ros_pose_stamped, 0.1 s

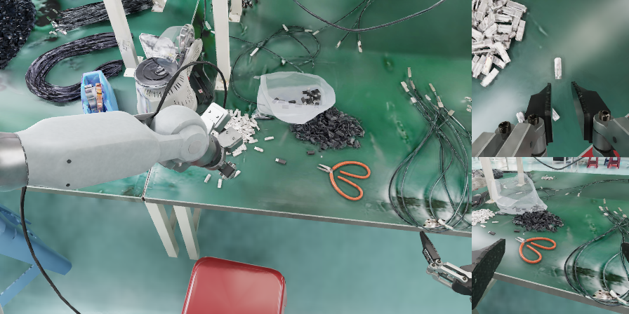R 422 -323 192, 94 27 -21, 28 -96 0, 100. L 578 95 41, 30 -22 -93, -59 -80 0, 18. Camera 109 21 835, 54 7 -84, 12 -99 0
right_pose: {position: {x: 0.4223, y: -0.3233, z: 0.1922}, orientation: {x: -0.772, y: -0.108, z: -0.620, w: 0.088}}
right_gripper: {position: 0.1004}
left_pose: {position: {x: 0.5785, y: 0.0950, z: 0.0410}, orientation: {x: 0.933, y: -0.307, z: 0.180, w: 0.060}}
left_gripper: {position: 0.0175}

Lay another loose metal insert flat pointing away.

left_pose: {position: {x: 0.5825, y: 0.0927, z: 0.0379}, orientation: {x: 0.932, y: -0.310, z: 0.181, w: 0.061}}
left_gripper: {position: 0.0177}
